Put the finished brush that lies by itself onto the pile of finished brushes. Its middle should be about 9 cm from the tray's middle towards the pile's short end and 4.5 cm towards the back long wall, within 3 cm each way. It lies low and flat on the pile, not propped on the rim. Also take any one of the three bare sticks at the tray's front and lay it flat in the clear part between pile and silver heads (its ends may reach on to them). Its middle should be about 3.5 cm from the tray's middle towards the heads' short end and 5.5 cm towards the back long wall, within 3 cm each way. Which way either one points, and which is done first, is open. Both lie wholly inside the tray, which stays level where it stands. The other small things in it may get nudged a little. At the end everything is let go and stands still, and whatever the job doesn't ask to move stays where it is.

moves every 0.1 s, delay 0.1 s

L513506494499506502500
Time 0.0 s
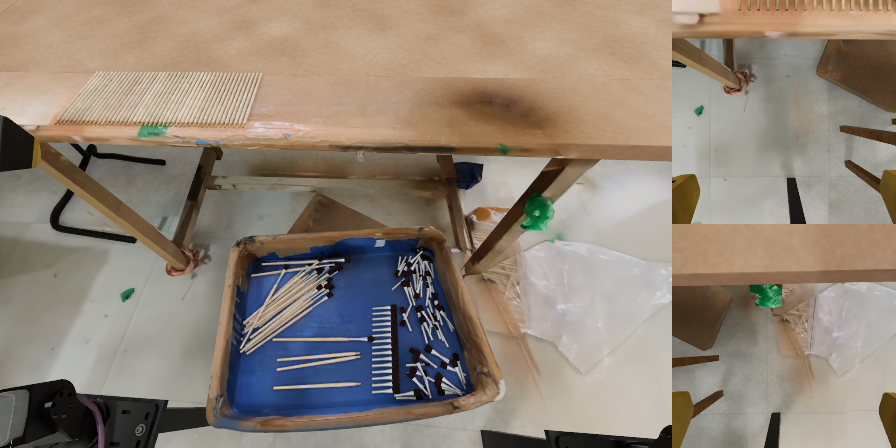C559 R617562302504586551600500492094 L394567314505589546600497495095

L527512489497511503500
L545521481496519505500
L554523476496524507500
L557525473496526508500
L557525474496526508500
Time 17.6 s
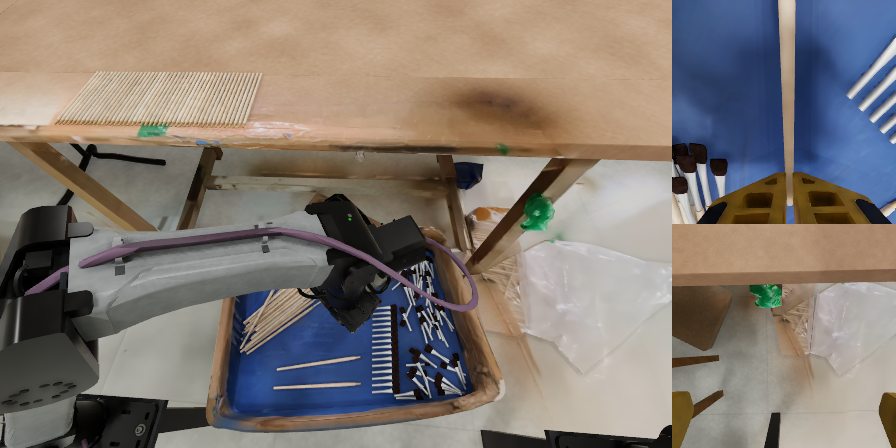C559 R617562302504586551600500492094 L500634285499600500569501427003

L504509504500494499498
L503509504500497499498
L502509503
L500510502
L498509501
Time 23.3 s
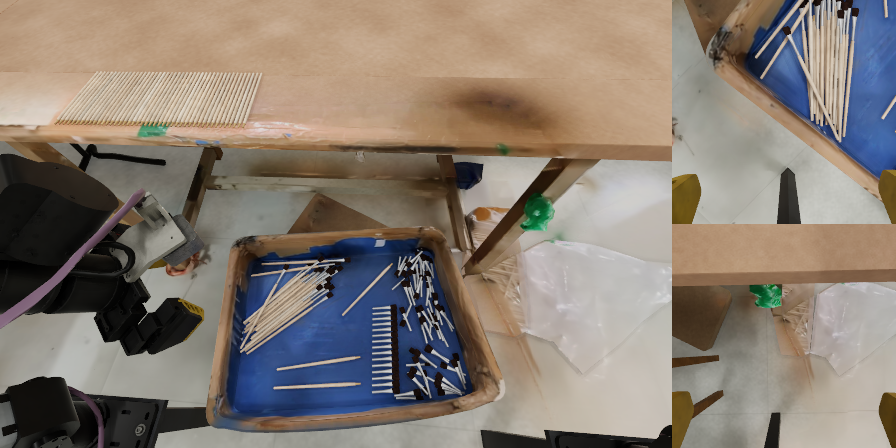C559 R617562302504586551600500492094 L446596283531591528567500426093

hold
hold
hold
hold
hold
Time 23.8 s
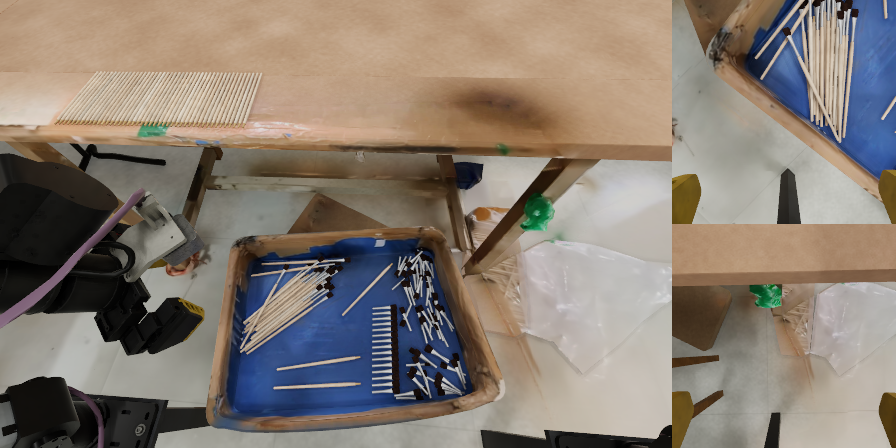C559 R617562302504586551600500492094 L446596283531591528567500426093

done
